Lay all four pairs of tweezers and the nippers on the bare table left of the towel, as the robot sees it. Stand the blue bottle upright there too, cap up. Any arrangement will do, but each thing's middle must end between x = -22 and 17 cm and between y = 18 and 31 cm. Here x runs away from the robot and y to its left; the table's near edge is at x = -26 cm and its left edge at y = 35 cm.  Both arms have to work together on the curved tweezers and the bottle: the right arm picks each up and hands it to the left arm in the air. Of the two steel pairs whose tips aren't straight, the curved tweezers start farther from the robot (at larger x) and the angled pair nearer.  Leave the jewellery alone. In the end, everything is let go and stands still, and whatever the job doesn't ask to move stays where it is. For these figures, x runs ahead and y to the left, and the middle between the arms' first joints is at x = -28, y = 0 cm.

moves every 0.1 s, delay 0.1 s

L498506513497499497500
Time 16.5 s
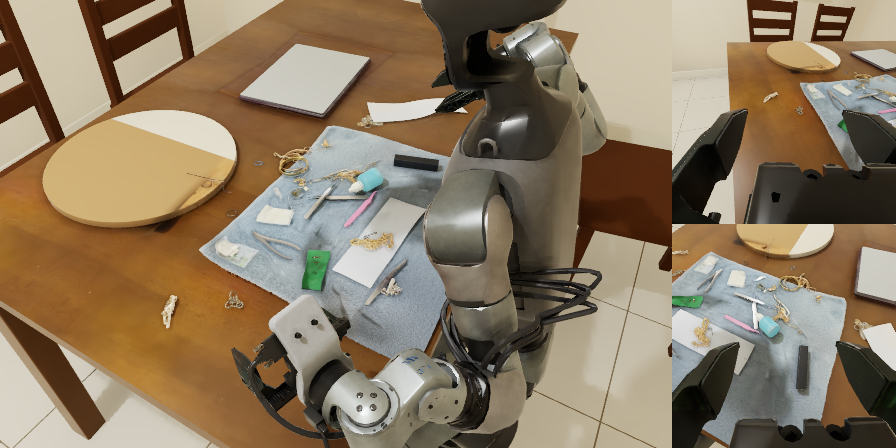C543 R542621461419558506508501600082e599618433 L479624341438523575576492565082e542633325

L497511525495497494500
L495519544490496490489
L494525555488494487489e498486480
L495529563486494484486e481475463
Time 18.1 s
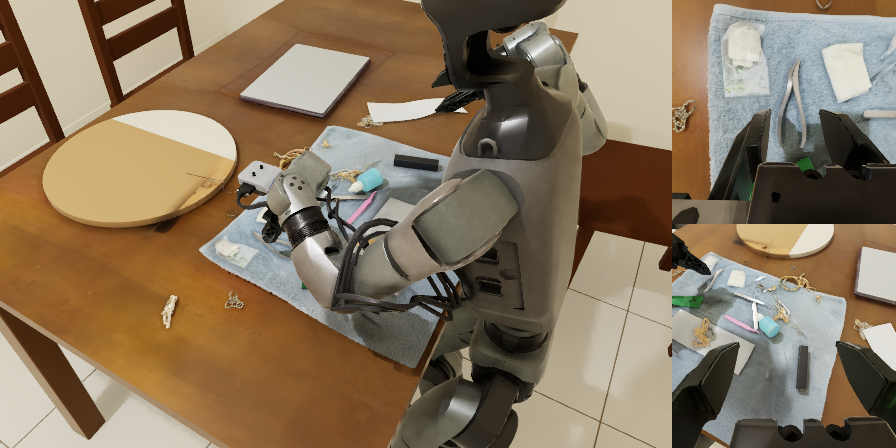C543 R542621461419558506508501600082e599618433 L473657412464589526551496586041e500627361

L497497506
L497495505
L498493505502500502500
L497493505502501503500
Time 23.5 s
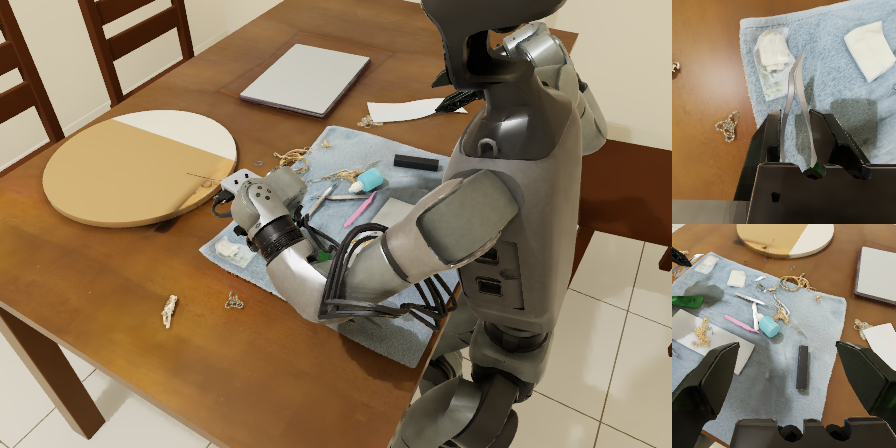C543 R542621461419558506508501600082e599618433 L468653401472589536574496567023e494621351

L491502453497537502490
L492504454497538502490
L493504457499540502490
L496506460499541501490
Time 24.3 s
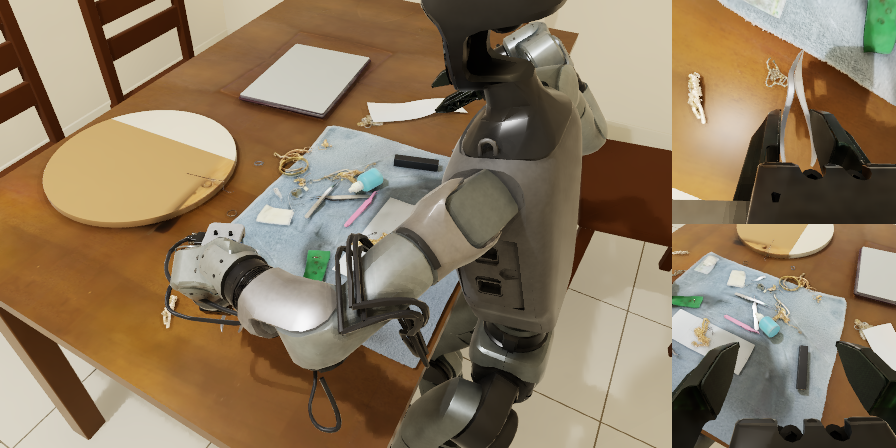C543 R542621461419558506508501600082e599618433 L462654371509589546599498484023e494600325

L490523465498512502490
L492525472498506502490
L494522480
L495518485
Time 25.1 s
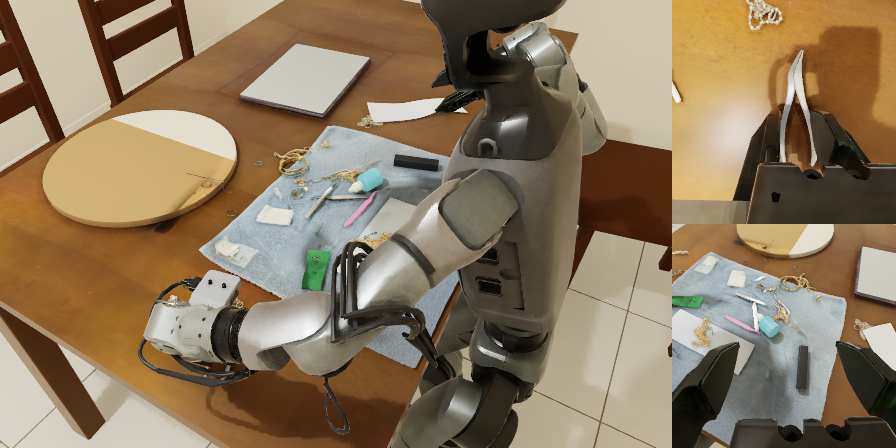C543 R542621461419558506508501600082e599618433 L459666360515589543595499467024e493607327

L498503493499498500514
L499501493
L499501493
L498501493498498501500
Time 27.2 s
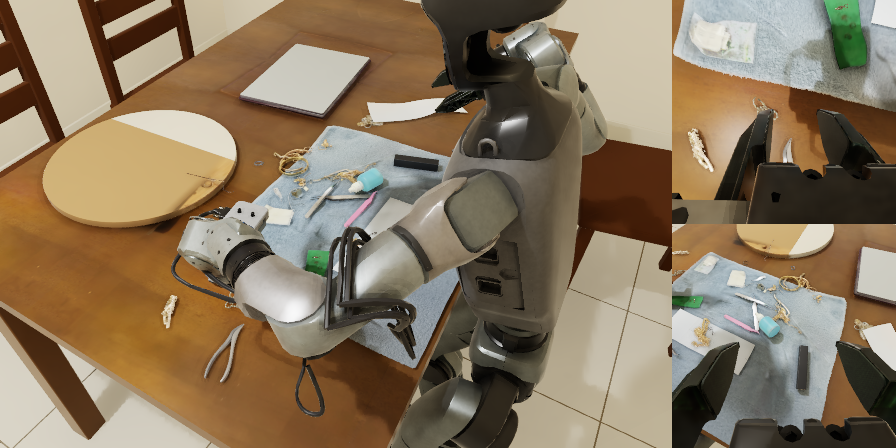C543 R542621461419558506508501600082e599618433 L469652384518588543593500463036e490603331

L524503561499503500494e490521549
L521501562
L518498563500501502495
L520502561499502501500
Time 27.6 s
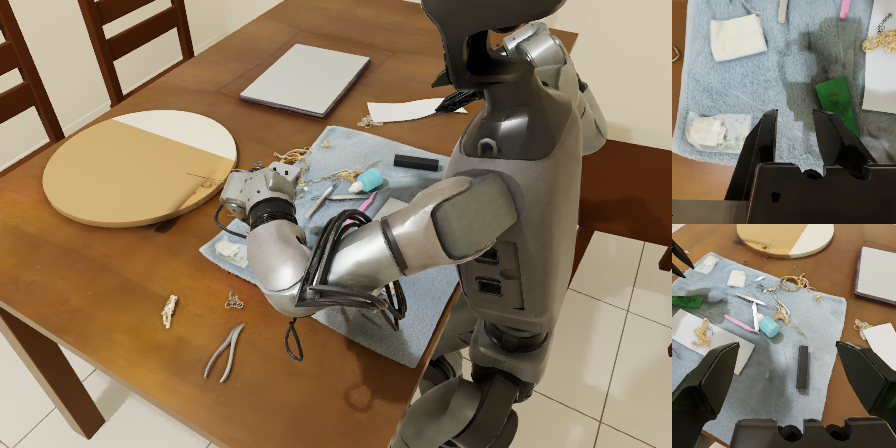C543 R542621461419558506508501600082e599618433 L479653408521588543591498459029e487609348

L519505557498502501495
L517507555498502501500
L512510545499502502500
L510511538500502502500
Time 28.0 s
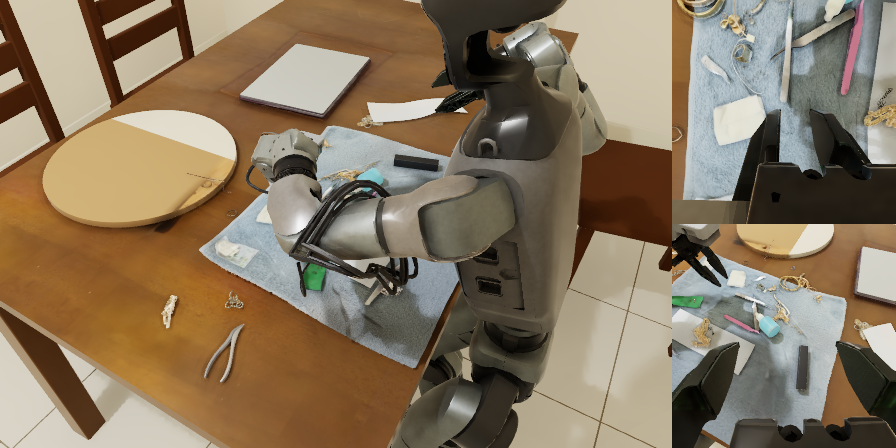C543 R542621461419558506508501600082e599618433 L487654429523588542589497455024e490610369

L504509525
L503506518500502502500
L501502509500502502500
L501500505500503502500
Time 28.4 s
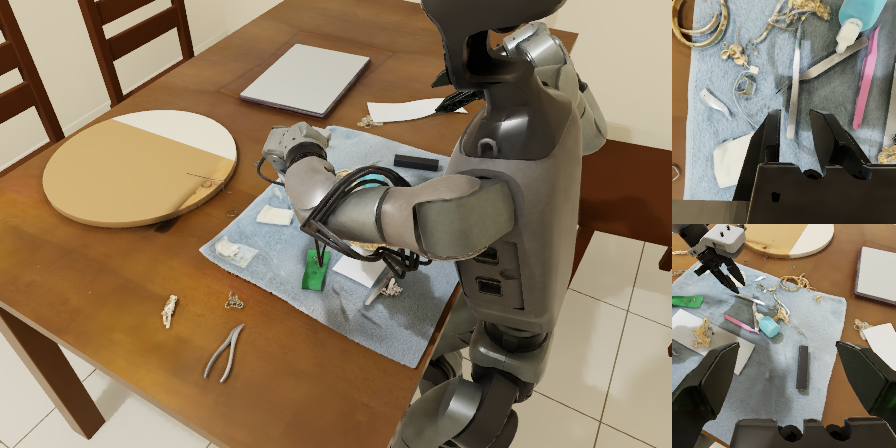C543 R542621461419558506508501600082e599618433 L489658438523588542590497456024e495609378

L502498503500503502500
L503497504500503502500
L504496504501503502500
L504497504501503502500
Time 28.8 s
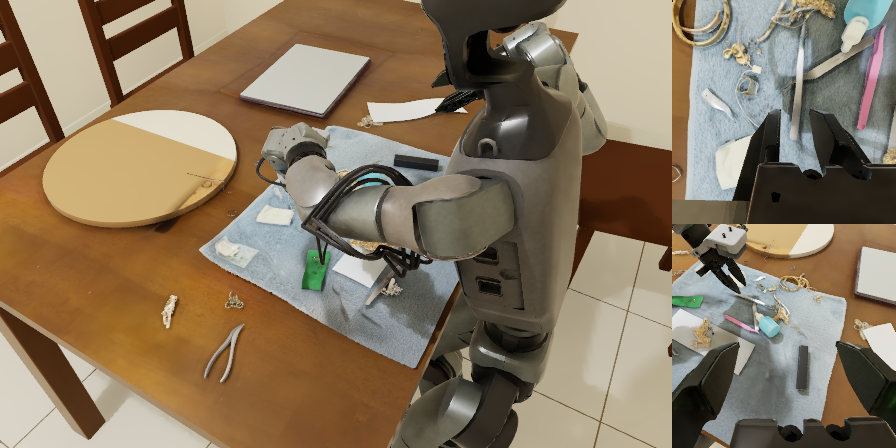C543 R542621461419558506508501600082e599618433 L489658438523588542590498455024e496609379

L503498503
L501499501
hold
hold
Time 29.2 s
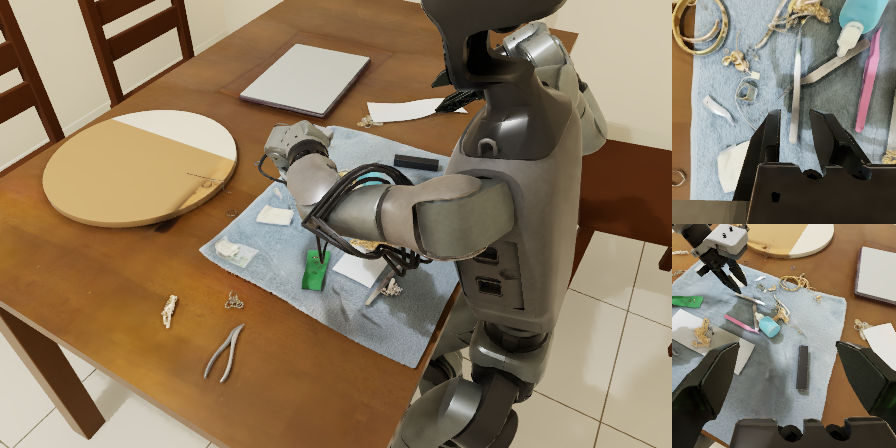C543 R542621461419558506508501600082e599618433 L490658439523588542588499453024e496609379

hold
hold
L500505500500501500500
L501510500500503500500
L501516500500503500500
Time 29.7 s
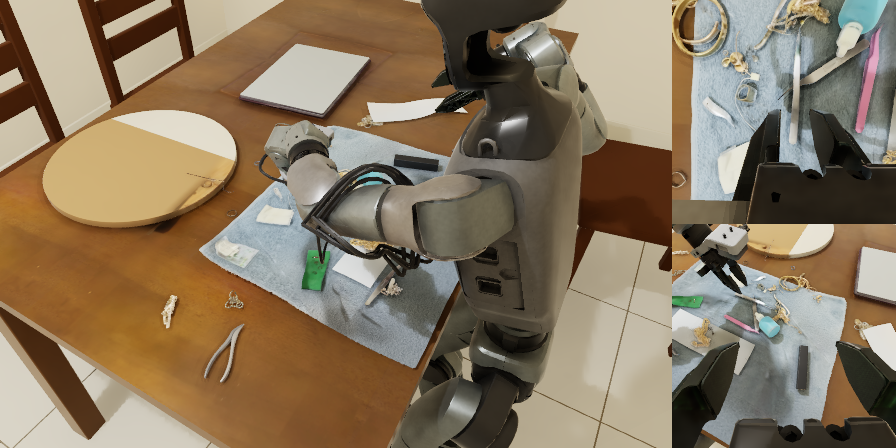C543 R542621461419558506508501600082e599618433 L490658439523588542588500452024e496609379

L502519499499504500500
L501517499
L500514499
L501510499
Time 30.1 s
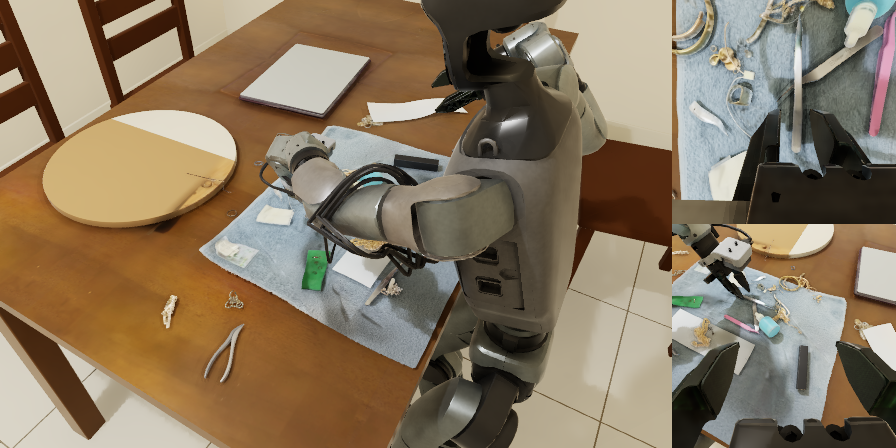C543 R542621461419558506508501600082e599618433 L490663439524588541586500449024e498610381

L501508498
L501505499500500499476
L501503499500501499476
L501503499500500499490
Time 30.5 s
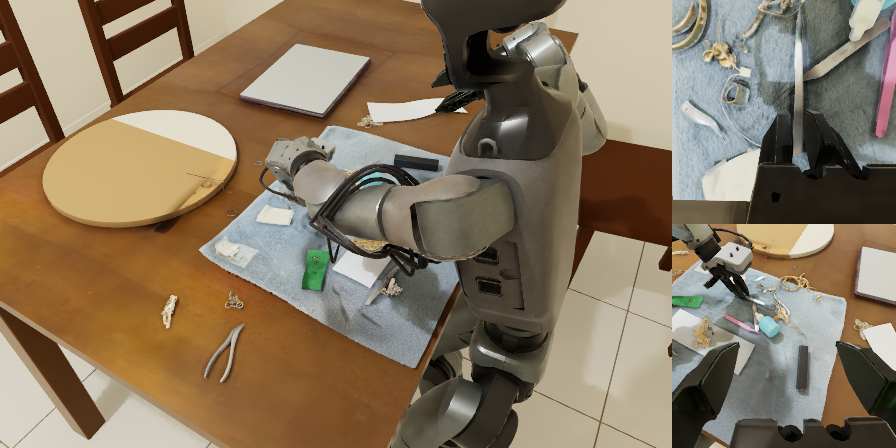C543 R542621461419558506508501600082e599618433 L490665439524588540586500449009e499611381

L501502499500500499494
L502502499500500500494
L502502499500500499494
L501494498
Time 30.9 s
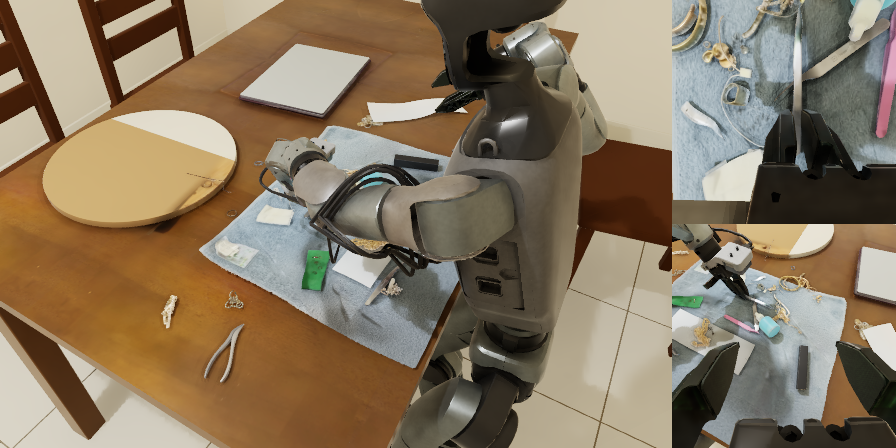C543 R542621461419558506508501600082e599618433 L490665439524588541586500449007e499611381

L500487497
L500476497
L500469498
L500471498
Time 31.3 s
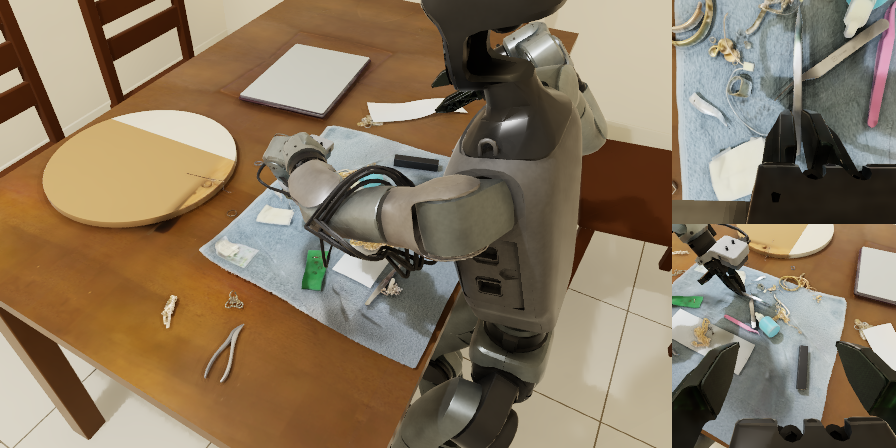C543 R542621461419558506508501600082e599618433 L489661437523589539586500449007e496610379

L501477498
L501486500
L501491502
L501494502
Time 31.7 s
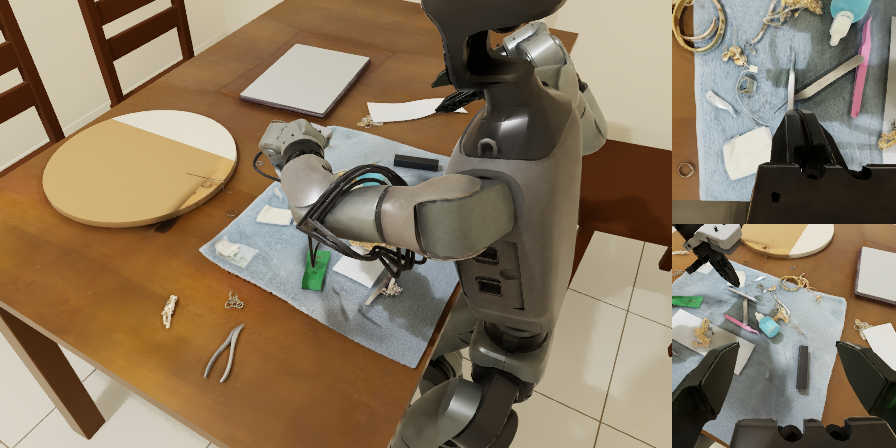C543 R542621461419558506508501600082e599618433 L489655436524589539586500449000e494608377

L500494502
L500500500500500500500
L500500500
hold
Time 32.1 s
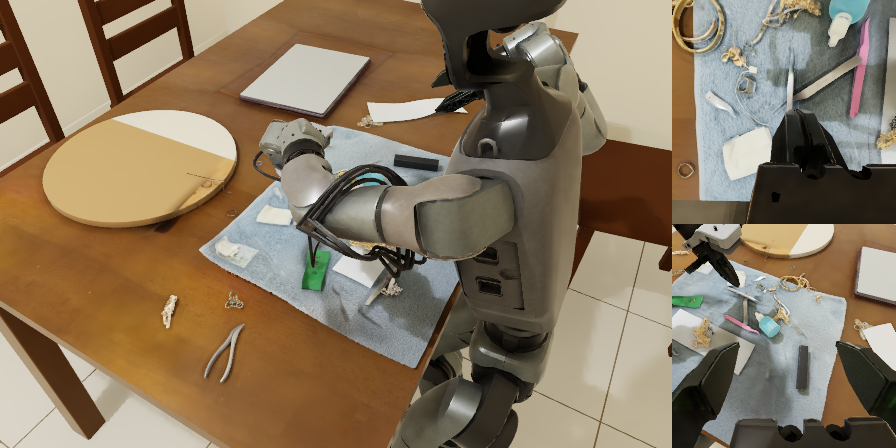C543 R542621461419558506508501600082e599618433 L489655436524589539586500449000e494608377

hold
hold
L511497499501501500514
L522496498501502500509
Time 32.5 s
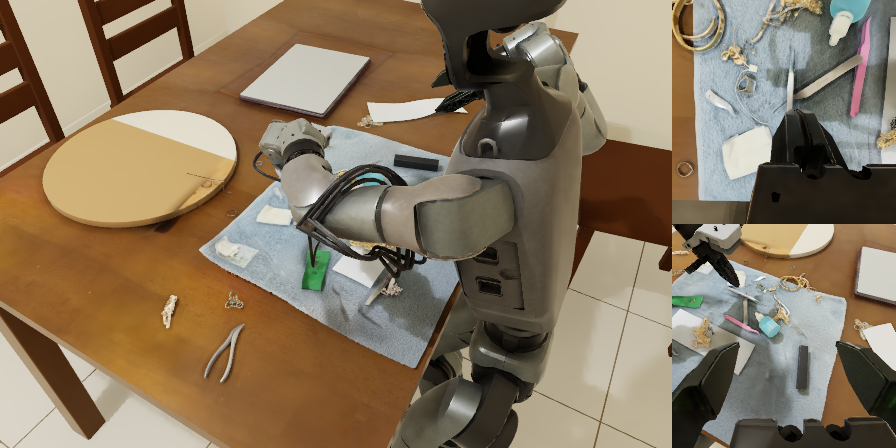C543 R542621461419558506508501600082e599618433 L489655436524589539586499449002e494608377

L535497497502504499516
L541498496502504499511
L538500496502503499506
L533502497502503500500
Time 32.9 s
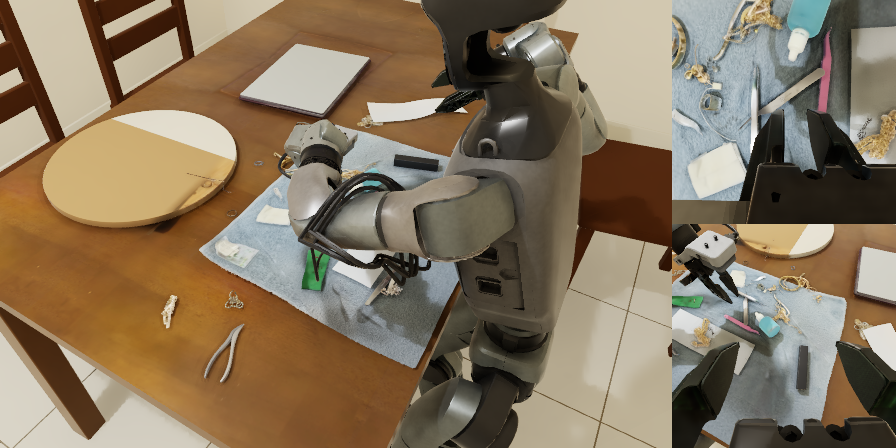C543 R542621461419558506508501600082e599618433 L501656434526588538583499445019e494611375

L523503499
L516502500
L507501500
L503500500
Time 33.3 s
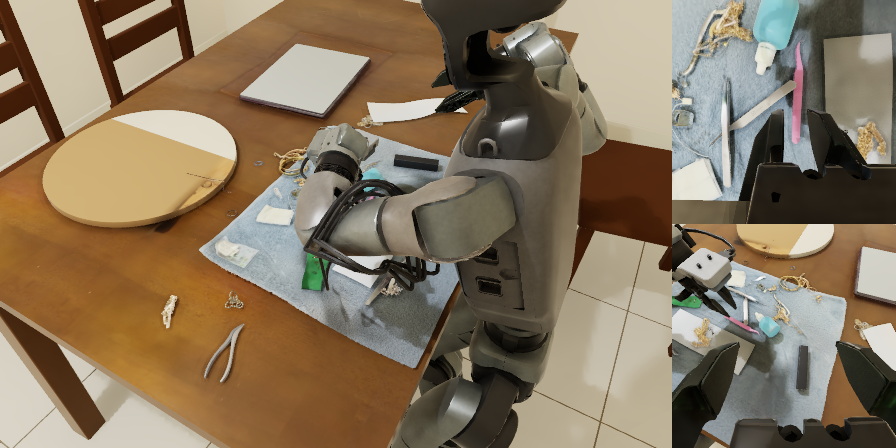C543 R542621461419558506508501600082e599618433 L508657433527588539582500443019e496615374

hold
hold
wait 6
L501506500501501499500
L501512500
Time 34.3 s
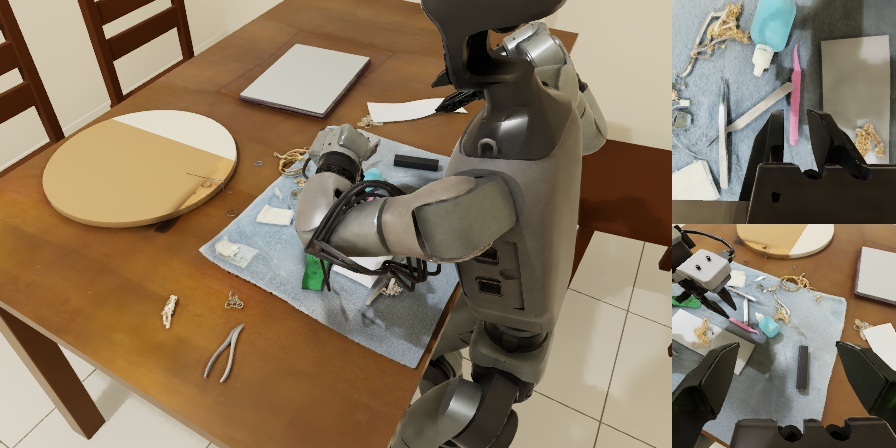C543 R542621461419558506508501600082e599618433 L509657433527588539582500443019e496615374

L501517501500502500500
L499520500
L499518500
L498515500
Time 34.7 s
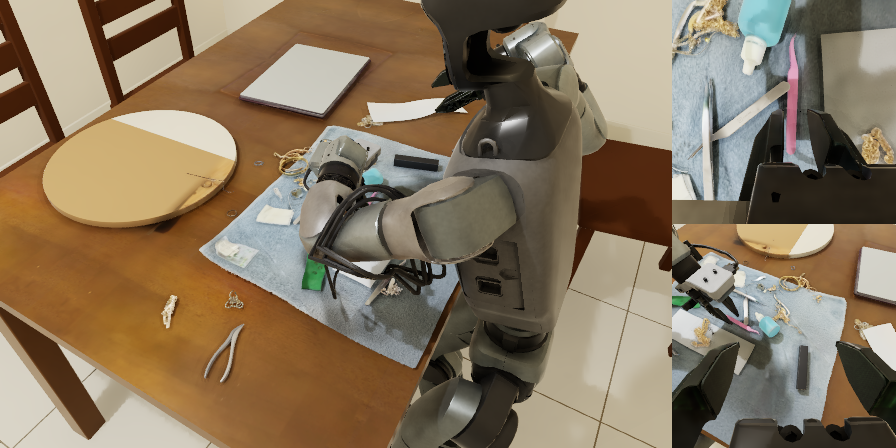C543 R542621461419558506508501600082e599618433 L510662433530587539582498442019e497617373

L499510500
L499507500
L499504500500501502481
L499504499500501502481
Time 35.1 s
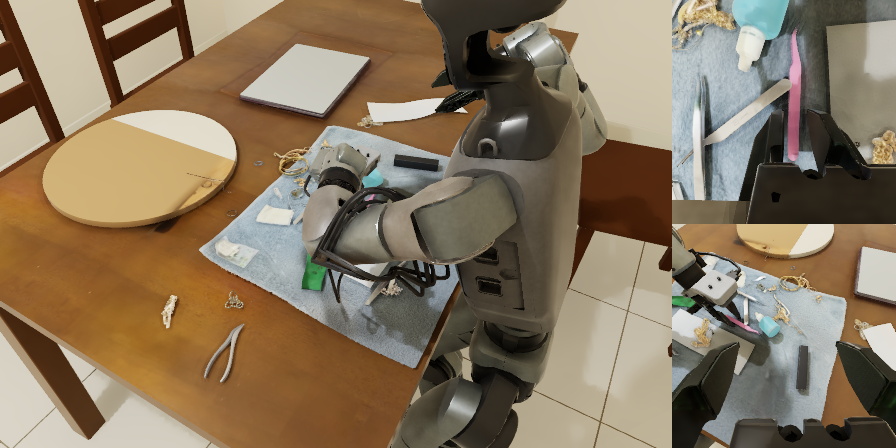C543 R542621461419558506508501600082e599618433 L510665433530587539581498442014e498619373

L498504498499500502492
L498504498499500502492
L498504498499500502492
L498504498
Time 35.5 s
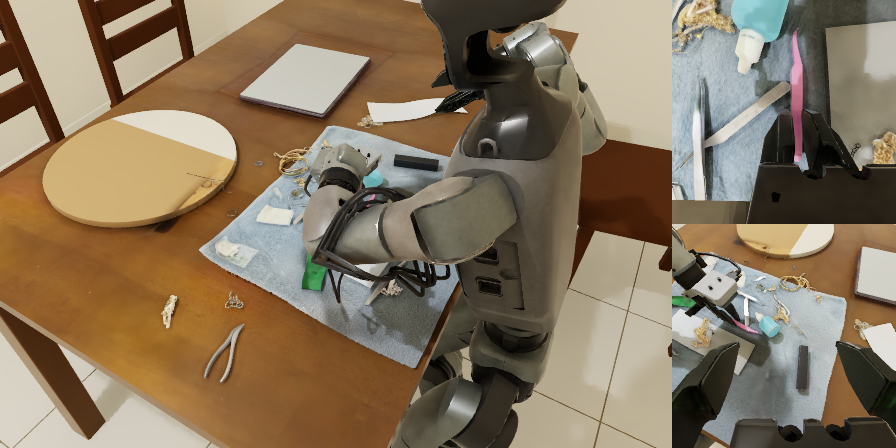C543 R542621461419558506508501600082e599618433 L510665434530587540581499441009e498619373

L498504498
L498504498
L498504498
L498504498
L498504498
L498504498
L498504498
L498504498
L498504498
L498504498
L498504498
L498504498
L498504498
L498503498
L498503498
L498504498
L498504498
L500500496
L502496495
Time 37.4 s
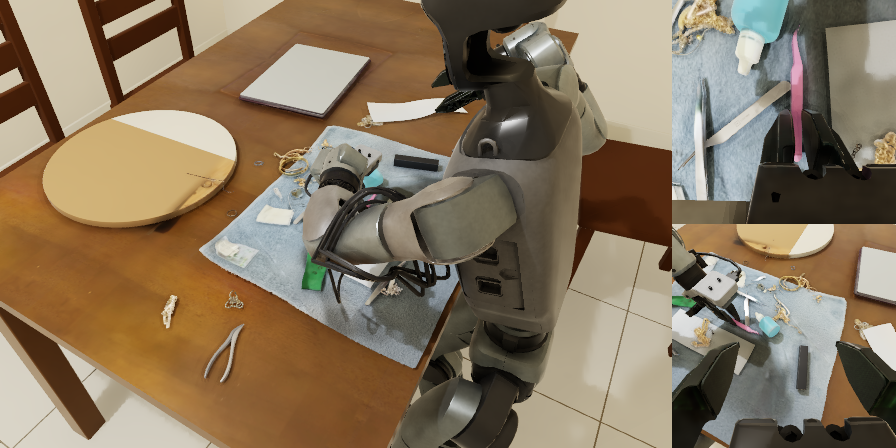C543 R542621461419558506508501600082e599618433 L510665434529587540581500441009e498619373

L504483492
L505472491
L503468492
L503472492
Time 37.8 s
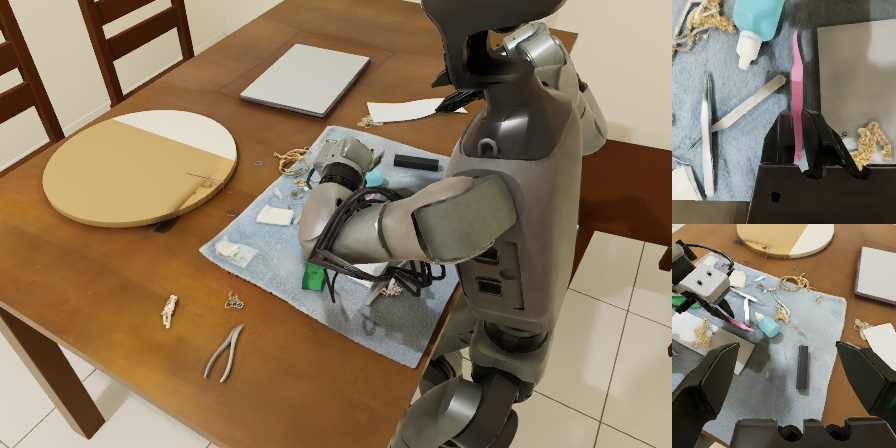C543 R542621461419558506508501600082e599618433 L510660431526588539581502442009e496617372

L502483495
L502491499
L502495501
L502496501
